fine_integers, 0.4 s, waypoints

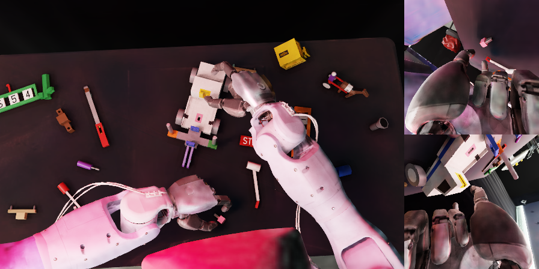R 528 -39 117, 34 63 -70, -92 38 -10, 55, tips -58 -56 201, -54 -122 203, -28 -75 101, -8 -76 93, 11 -84 84. L 216 -14 59, -38 -41 -83, 75 -66 -2, 30, tips -49 76 196, -47 114 194, -28 79 96, -7 80 91, 12 87 82. Camera 240 24 946, 20 -2 -98, -11 -99 0
52772,-3933,11666,-13759,19595,4503,5460,-5778,-5645,20120,-5407,-12221,20254,-2824,-7465,10094,-831,-7572,9257,1128,-8387,8371,21631,-1379,5852,25555,11581,-7915,2968,-4861,7557,19555,-4664,11408,19431,-2770,7884,9649,-688,8019,9075,1243,8669,8216

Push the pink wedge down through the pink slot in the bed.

52766,-3921,11673,-13750,19595,4494,5679,-5770,-5670,20119,-5394,-12190,20251,-2824,-7465,10094,-831,-7572,9257,1128,-8387,8371,20489,-2208,1412,25837,11023,-7710,3243,-4825,7637,19530,-4636,11329,19406,-2776,7893,9638,-685,8015,9079,1243,8669,8216
